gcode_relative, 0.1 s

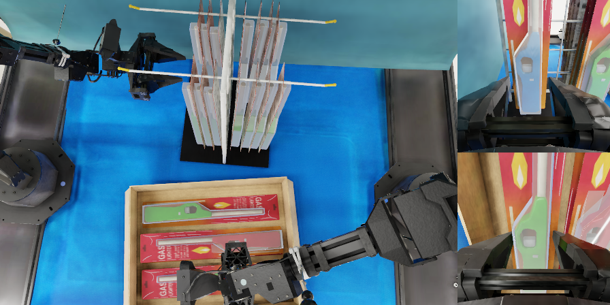R -192 -46 38, -1 -1 -100, 99 12 -1, 50. L 263 120 152, -1 -100 1, -100 1 1, 49. Camera -141 -16 916, 27 1 -96, 6 -100 1

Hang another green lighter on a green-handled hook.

T1 G91 G1 X0.0 Y0.0 Z0.0 A0.0 B0.0 C0.0 S46.1
T2 G91 G1 X0.0 Y0.0 Z0.0 A0.0 B0.0 C0.0 S49.8
